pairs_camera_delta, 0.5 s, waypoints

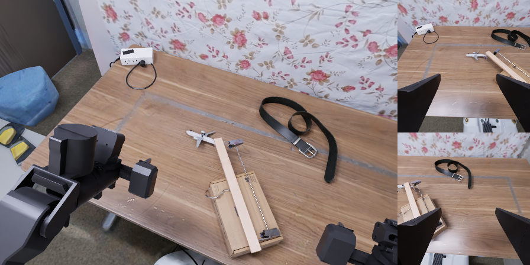R 307 192 478, 24 -21 95, 94 30 -17, 86. L -151 51 563, 28 -24 93, 93 30 -20, 86. Camera 783, 1 -57 -82

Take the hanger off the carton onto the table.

R: position x=-103 y=-50 z=+134 rotation rx=-16.5 ry=-13.1 rz=-16.4
